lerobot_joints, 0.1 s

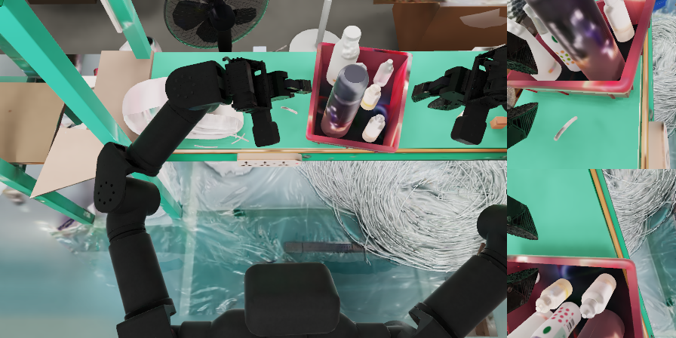R joints -109 -50 76 -49 -14 -72 104, 547 -356 666, 35 16 -92, 23 94 25, 37. L joints -96 23 -63 -72 -19 -39 -68, 587 -57 649, 41 -55 -73, 10 82 -56, 36. Camera 50 47 1451, 38 1 -93, 0 -100 -1
{"right_j1.pos": -109.0, "right_j2.pos": -49.7, "right_j3.pos": 76.1, "right_j4.pos": -48.8, "right_j5.pos": -14.0, "right_j6.pos": -72.3, "right_j7.pos": 103.6, "right_grip.pos": 39, "left_j1.pos": -95.7, "left_j2.pos": 22.7, "left_j3.pos": -63.5, "left_j4.pos": -71.6, "left_j5.pos": -18.9, "left_j6.pos": -38.6, "left_j7.pos": -67.7, "left_grip.pos": 38}

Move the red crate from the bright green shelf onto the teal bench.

{"right_j1.pos": -115.3, "right_j2.pos": -46.3, "right_j3.pos": 86.8, "right_j4.pos": -44.2, "right_j5.pos": -17.7, "right_j6.pos": -72.6, "right_j7.pos": 103.7, "right_grip.pos": 37, "left_j1.pos": -98.8, "left_j2.pos": 18.6, "left_j3.pos": -64.8, "left_j4.pos": -60.8, "left_j5.pos": -18.5, "left_j6.pos": -46.7, "left_j7.pos": -66.2, "left_grip.pos": 38}
